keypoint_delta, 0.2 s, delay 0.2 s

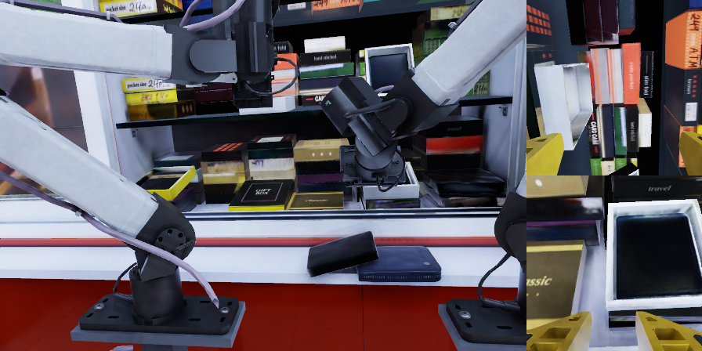R 183 164 668, 17 48 86, 98 0 -20, 28. L -15 -44 670, -2 1 100, 3 -100 1, 75. Camera 257, -2 21 98, 100 8 0

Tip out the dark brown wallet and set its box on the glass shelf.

R496494501504497502503497501 L500500500500495500500504500
